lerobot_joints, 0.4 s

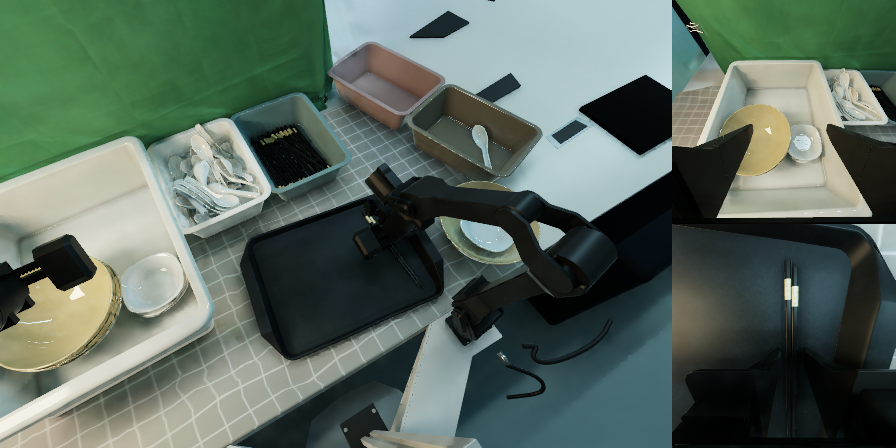R joints 9 81 40 -35 2 8, 254 -272 18, 22 0 -97, 1 -100 0, 26. L joints 1 71 82 -51 1 -1, 347 306 304, 76 -1 -65, 1 -100 2, 86. Camera -27 27 745, 44 -25 -86, -49 -87 0
{"right_j1.pos": 8.8, "right_j2.pos": 81.4, "right_j3.pos": 39.7, "right_j4.pos": -35.4, "right_j5.pos": 1.7, "right_j6.pos": 7.8, "right_grip.pos": 30, "left_j1.pos": 0.7, "left_j2.pos": 71.3, "left_j3.pos": 81.8, "left_j4.pos": -51.0, "left_j5.pos": 0.8, "left_j6.pos": -0.7, "left_grip.pos": 100}

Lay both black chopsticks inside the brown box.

{"right_j1.pos": 8.9, "right_j2.pos": 81.1, "right_j3.pos": 39.5, "right_j4.pos": -35.3, "right_j5.pos": 1.7, "right_j6.pos": 7.8, "right_grip.pos": 0, "left_j1.pos": 0.7, "left_j2.pos": 71.3, "left_j3.pos": 81.8, "left_j4.pos": -51.0, "left_j5.pos": 0.8, "left_j6.pos": -0.7, "left_grip.pos": 100}
